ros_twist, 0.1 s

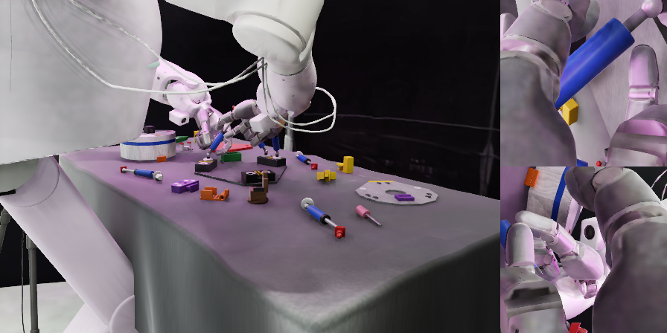R 363 -1 114, -63 62 -47, -76 -37 53, 35, tips -52 -75 197, -49 -117 196, -27 -78 95, -8 -80 90, 11 -87 79. L 390 96 58, -58 -65 -49, 68 -5 -73, 29, tips -50 76 193, -49 114 193, -30 81 94, -8 84 90, 10 90 79. Camera -225 -891 267, 58 78 -22, 80 -60 0

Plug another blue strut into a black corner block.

right_twist: {linear: {x: 0.000, y: 0.000, z: 0.000}, angular: {x: 0.00, y: 0.00, z: 0.00}}
right_gripper: {position: 0.038}
right_thumb: {thumb_x: 0.000, thumb_y: 0.000, thumb_z: 0.000}
right_index: {index_x: 0.000, index_y: 0.000, index_z: 0.000}
right_middle: {middle_x: 0.000, middle_y: 0.000, middle_z: 0.000}
right_ring: {ring_x: 0.000, ring_y: 0.000, ring_z: 0.000}
right_little: {little_x: 0.000, little_y: 0.000, little_z: 0.000}
left_twist: {linear: {x: 0.030, y: 0.056, z: 0.015}, angular: {x: 0.04, y: 0.26, z: 0.18}}
left_gripper: {position: 0.032}
left_thumb: {thumb_x: 0.000, thumb_y: 0.000, thumb_z: 0.000}
left_index: {index_x: 0.000, index_y: 0.000, index_z: 0.000}
left_middle: {middle_x: 0.000, middle_y: 0.000, middle_z: 0.000}
left_ring: {ring_x: 0.000, ring_y: 0.000, ring_z: 0.000}
left_little: {little_x: 0.000, little_y: 0.000, little_z: 0.000}
